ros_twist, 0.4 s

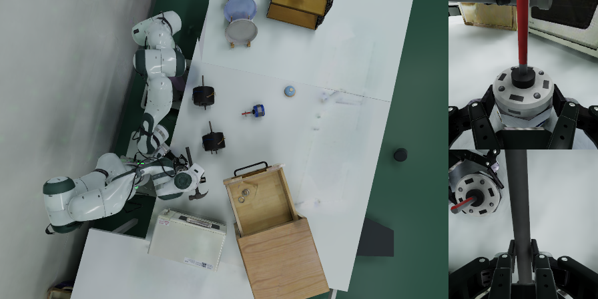R 375 -327 132, 6 -7 -100, 92 40 2, 21. L 296 -314 27, 80 -55 -26, -57 -82 0, 76. Camera 503 -193 1554, -1 5 -100, 97 25 0

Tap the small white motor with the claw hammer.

right_twist: {linear: {x: 0.054, y: 0.038, z: -0.110}, angular: {x: -0.03, y: 0.01, z: 0.05}}
right_gripper: {position: 0.000}
left_twist: {linear: {x: 0.000, y: 0.000, z: 0.000}, angular: {x: 0.00, y: 0.00, z: 0.00}}
left_gripper: {position: 0.036}
